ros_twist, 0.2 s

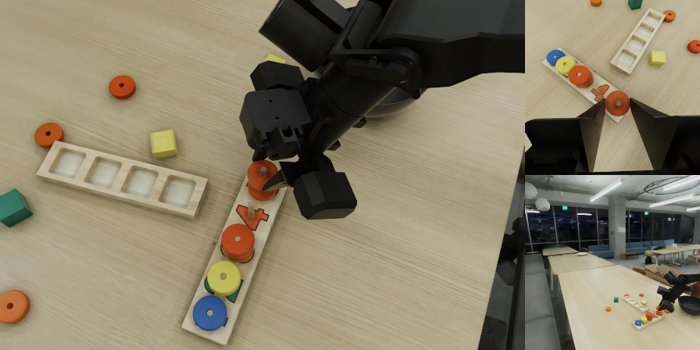R 476 -119 60, 51 20 -83, 38 -93 1, 33. Camera 456 129 549, 4 -44 -89, -100 -9 -1

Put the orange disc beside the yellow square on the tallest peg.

twist: {linear: {x: 0.001, y: 0.000, z: -0.017}, angular: {x: 0.00, y: 0.00, z: 0.00}}
gripper: {position: 0.027}
